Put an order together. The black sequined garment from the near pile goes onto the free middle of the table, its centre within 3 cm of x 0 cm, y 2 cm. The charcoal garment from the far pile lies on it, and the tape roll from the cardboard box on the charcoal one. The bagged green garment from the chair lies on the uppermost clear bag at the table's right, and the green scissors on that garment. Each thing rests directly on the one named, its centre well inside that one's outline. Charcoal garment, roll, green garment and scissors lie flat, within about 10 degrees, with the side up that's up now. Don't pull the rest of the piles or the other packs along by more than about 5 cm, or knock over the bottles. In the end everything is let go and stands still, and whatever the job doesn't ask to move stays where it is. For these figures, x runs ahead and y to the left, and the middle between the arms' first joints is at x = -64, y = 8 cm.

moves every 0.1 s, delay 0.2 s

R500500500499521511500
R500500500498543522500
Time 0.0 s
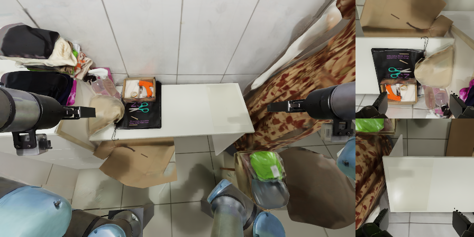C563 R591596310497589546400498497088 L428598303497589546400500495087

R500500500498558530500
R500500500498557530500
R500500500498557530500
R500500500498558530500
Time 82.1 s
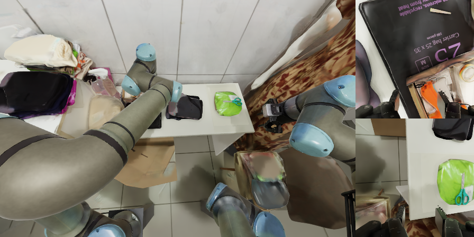C563 R599635318499597526499474597046 L457664383494599511402492517057

L449495507492481494500
L468498503495488496500
L486500501497495498500
L497501500
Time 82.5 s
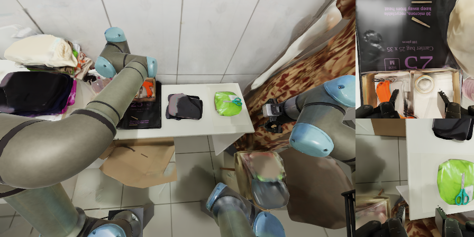C563 R599635318499597526499474597046 L440662386500600501400500496057

hold
hold
hold
hold
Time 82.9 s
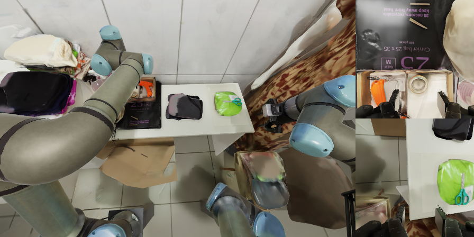C563 R599635318499597526499474597046 L440663386500600500400500495057

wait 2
L500506501
L500511501
L499515501
L498515500
L498515500
L498515500
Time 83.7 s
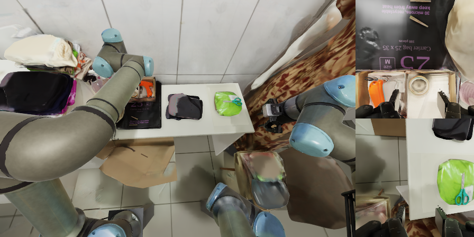C563 R599635318499597526499474597046 L440667387500600500400500495057

L498515500
L498515500
L498515500
L499515500501500500500
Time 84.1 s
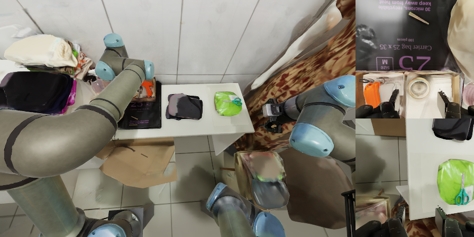C563 R599635318499597526499474597046 L439672387500600500400500495057

L499515500
L499515499
L499513499
L499511499
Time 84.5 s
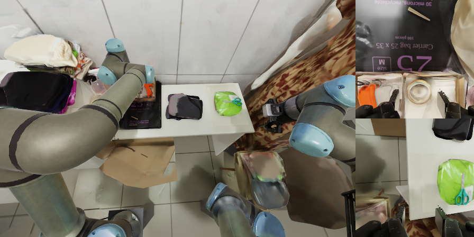C563 R599635318499597526499474597046 L439678387500600501400500495057

L499510500
L499511499
L499507499
L499503499
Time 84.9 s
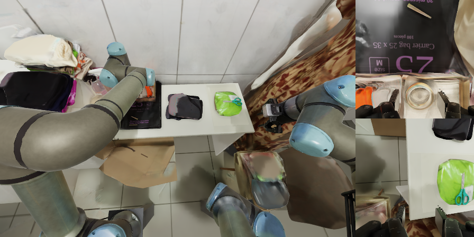C563 R599635318499597526499474597046 L439681387500600501400500495057

L499500500500500501460
L499500500500500501460
L500500500500500500460
L500500499500500500460
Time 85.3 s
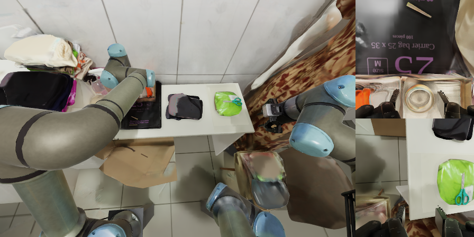C563 R599635318499597526499474597046 L439681387500600501400500495041

L500500500500500500460
L499500500500500500460
L500494499
L500488499
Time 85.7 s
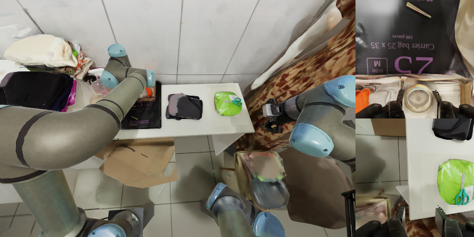C563 R599635318499597526499474597046 L439682387500600501400500495041

L500483499
L500482499
L500483499
L500482499
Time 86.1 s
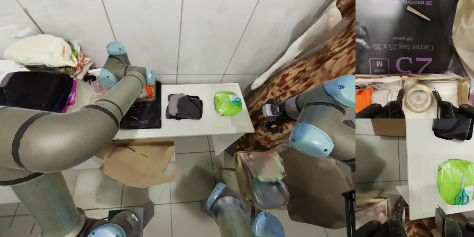C563 R599635318499597526499474597046 L439678386500600500400500495041

L500482499
L500482499
L501488500
L501494500
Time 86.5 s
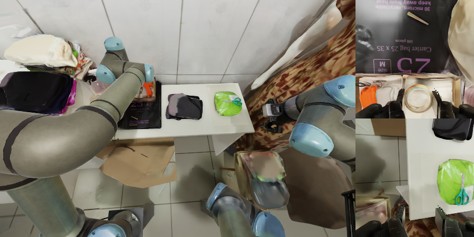C563 R599635318499597526499474597046 L439672386500600500400500495041

L501498500
L500498500
L500498500
L500498500
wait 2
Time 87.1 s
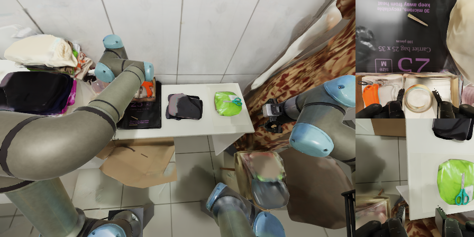C563 R599635318499597526499474597046 L439671386500600500400500495041

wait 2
L519500501500503500490
L568502502500508500490
L631504497500515500490
L603503496500512500490
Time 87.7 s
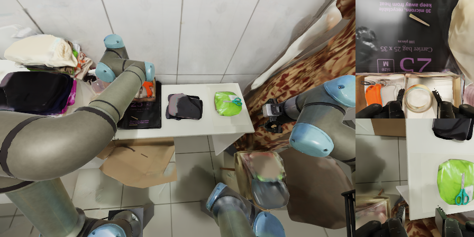C563 R599635318499597526499474597046 L454670386500600501400500501041

L620505485500514500490
L635505471500516500490
L619505473500514500490
L592505471500511500490
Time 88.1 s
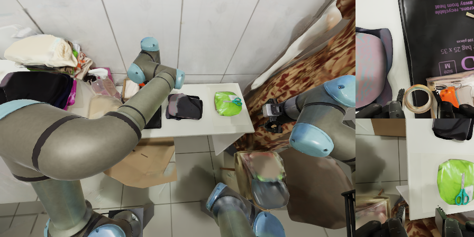C563 R599635318499597526499474597046 L496671380500600501402500518041

L563504477500508500490
L552503481500506500490
L511502496
L500502501
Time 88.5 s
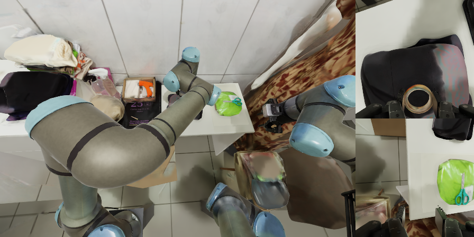C563 R599635318499597526499474597046 L523672370501600501404500530041

L500502501
L500502500
L500502500
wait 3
L500504500
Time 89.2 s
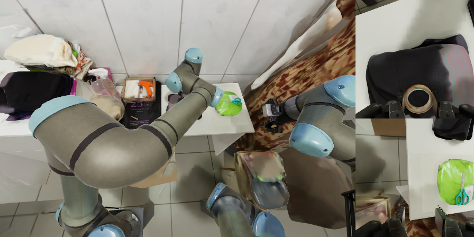C563 R599635318499597526499474597046 L523673370501600501404500529041

L499508500
L499512500
L499512500
L500512500499501501490
L499512500
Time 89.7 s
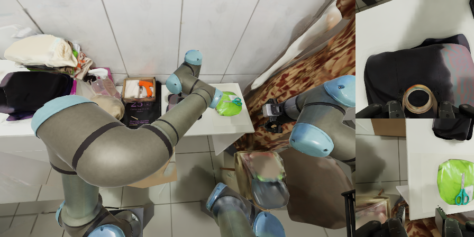C563 R599635318499597526499474597046 L523676370501600501404500529041

L499512500
L500511500
L500512499
L499512499
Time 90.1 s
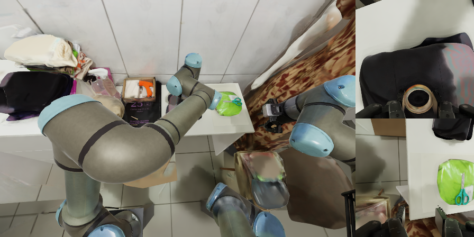C563 R599635318499597526499474597046 L523680370500600500405500530041

L499508499
L500503500
hold
L500500500500500500525
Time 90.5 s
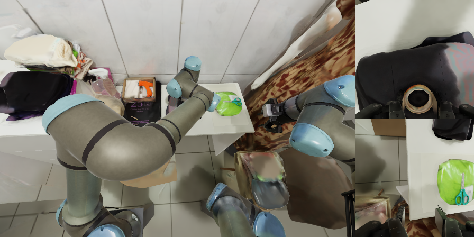C563 R599635318499597526499474597046 L523683370500600500405500530041

L500500500500500500525
L500500500500500500525
L500500500500500500518
L500500500500500500505
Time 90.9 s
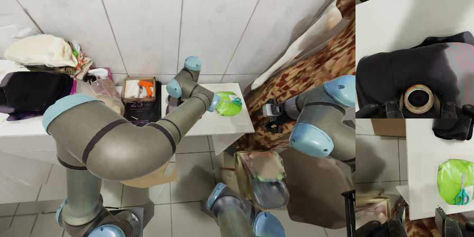C563 R599635318499597526499474597046 L523683370500600500405500530063

hold
L500494500
L500488500
L500483500
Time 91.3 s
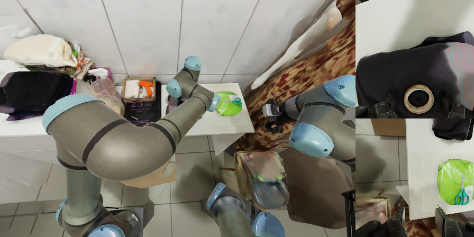C563 R599635318499597526499474597046 L523683370500600500405500530065

L500481501
L500482501
L500481501
L500487501
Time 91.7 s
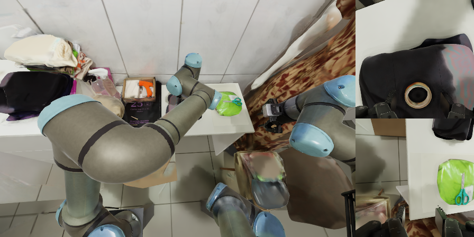C563 R599635318499597526499474597046 L523677370500600500405500530065

L500493501
L500498500
L500498500
L500498500
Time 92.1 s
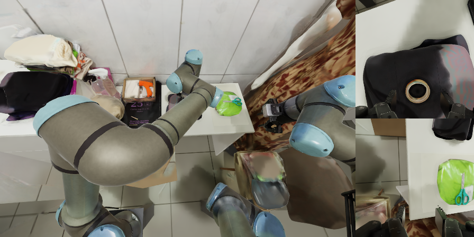C563 R599635318499597526499474597046 L523675370500600500405500530065

L500497501
L500498500
hold
hold
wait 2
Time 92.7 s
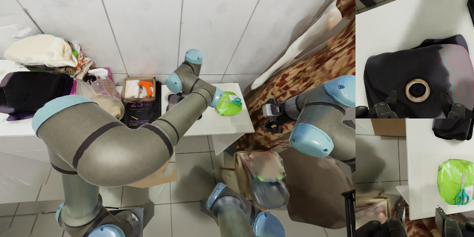C563 R599635318499597526499474597046 L523674370500600500405500530065

L499495496
L495481483504500501500
L489463465508500501500
L482450449512500501500
L475448440513500501500
L469454437513500501500
L467464441512500500500
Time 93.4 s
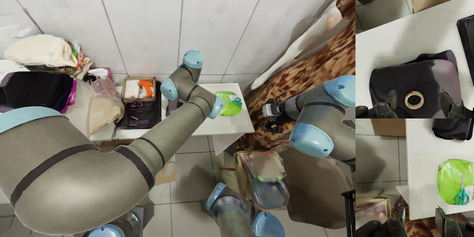C563 R599635318499597526499474597046 L516658354498599513405495529065

L471475452510500499500
L481486469507500499500
L492494487503500500500
L498499497
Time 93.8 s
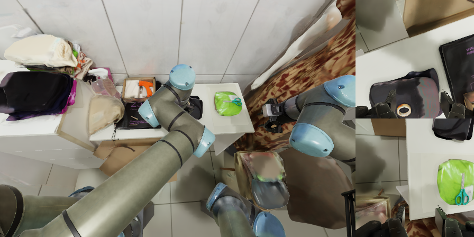C563 R599635318499597526499474597046 L505648336499597526405492529065

hold
hold
hold
hold
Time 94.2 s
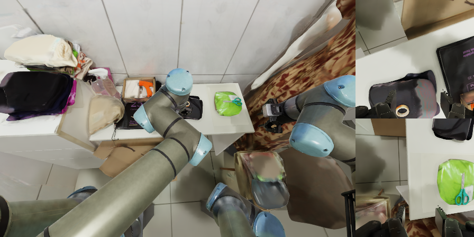C563 R599635318499597526499474597046 L504647335499596526405491528065

hold
hold
hold
hold
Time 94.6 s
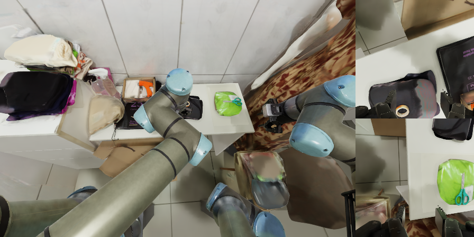C563 R599635318499597526499474597046 L504647335499596526405491528065

hold
hold
hold
hold
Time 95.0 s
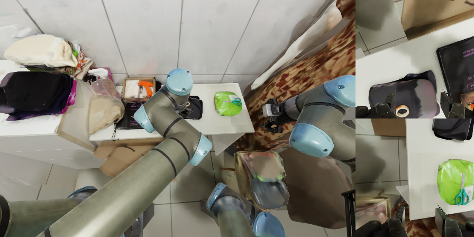C563 R599635318499597526499474597046 L505648335499596526405491528065

hold
hold
hold
hold
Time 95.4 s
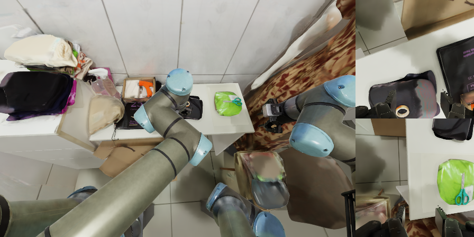C563 R599635318499597526499474597046 L505648335499596526405491528065

done
